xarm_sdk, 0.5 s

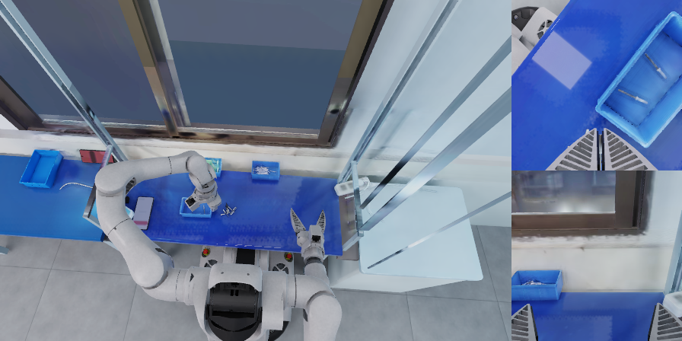R 349 -255 196, 92 1 -39, 0 -100 -2, 119. L 384 156 93, 1 -1 -100, 78 63 1, 3. Camera -99 -42 1415, 46 1 -89, 5 -100 1
right.set_servo_cartesian([349.1, -255.5, 196.3, -177.3, -67.0, -2.3])
right.set_gripper_position(844)
left.set_servo_cartesian([384.2, 156.2, 93.0, 179.7, 0.7, 129.0])
left.set_gripper_position(23)

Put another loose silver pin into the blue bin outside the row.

left.set_servo_cartesian([401.6, 251.1, 87.0, 180.2, -0.1, 119.1])
left.set_gripper_position(0)
